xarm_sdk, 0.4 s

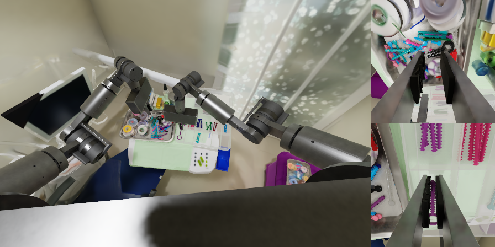R 522 -14 46, 4 -1 -100, -28 -96 -1, 6. L 595 152 118, -5 -16 -99, 96 -28 0, 16. Base. Head -5 58. Camera 64 -6 816, 53 -4 -85, -8 -100 -1
right.set_servo_cartesian([522.2, -14.2, 45.8, -179.7, -2.2, -16.2])
right.set_gripper_position(50)
left.set_servo_cartesian([595.4, 152.4, 118.4, -179.8, 9.8, 73.9])
left.set_gripper_position(142)
base.move(0.0, 0.0, 0.0)
head.move(-5.0, 57.9)

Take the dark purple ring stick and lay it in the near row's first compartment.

right.set_servo_cartesian([521.7, -15.5, 29.8, -179.8, -2.1, -16.2])
right.set_gripper_position(24)
left.set_servo_cartesian([595.1, 152.6, 118.2, -179.7, 9.8, 73.9])
left.set_gripper_position(133)
head.move(-4.8, 57.8)
